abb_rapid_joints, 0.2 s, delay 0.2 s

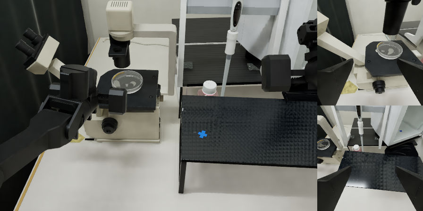R joints 0 84 114 -71 0 -1, 355 -286 396, 75 0 -66, 0 -100 1, 86. L joints -19 100 78 -1 -10 -3, 517 144 230, 91 -11 -39, -13 -99 -2, 86. Camera -113 -5 769, 72 -2 -69, -2 -100 0
T_ROB_R: MoveAbsJ [-0.3,84.2,114.2,-71.4,0.0,-0.7], vmax, fine, tool0;
T_ROB_R: g_MoveTo 86.0;
T_ROB_L: MoveAbsJ [-18.7,100.4,77.6,-0.6,-10.4,-3.1], vmax, fine, tool0;
T_ROB_L: g_MoveTo 85.7;

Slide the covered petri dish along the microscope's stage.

T_ROB_L: MoveAbsJ [-25.2,111.6,79.1,14.8,-14.9,-4.3], vmax, fine, tool0;
T_ROB_L: g_MoveTo 86.0;
